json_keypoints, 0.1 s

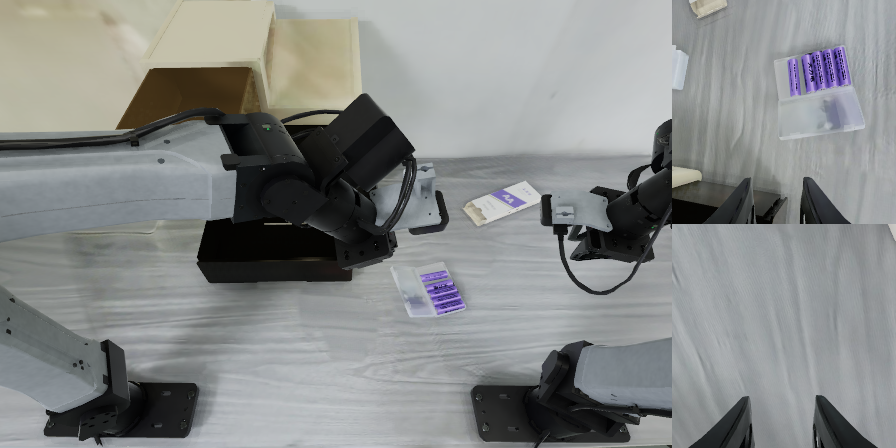R 221 -385 109, 17 9 -98, 97 -19 16, 31. L 188 -71 177, 27 -50 -82, -96 -14 -23, 25. Camera -85 -8 573, 60 1 -80, 1 -100 -1
{"right": {"points": [200.5, -395.8, 227.0, 196.5, -379.8, 105.4, 246.4, -389.5, 113.4]}, "left": {"points": [155.7, -10.6, 275.4, 166.4, -73.8, 171.5, 209.8, -67.5, 181.9]}}

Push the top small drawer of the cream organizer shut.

{"right": {"points": [192.2, -374.2, 220.5, 189.5, -353.0, 99.5, 240.4, -363.0, 108.1]}, "left": {"points": [139.9, 12.0, 290.7, 152.0, -50.3, 185.6, 201.1, -44.2, 200.3]}}
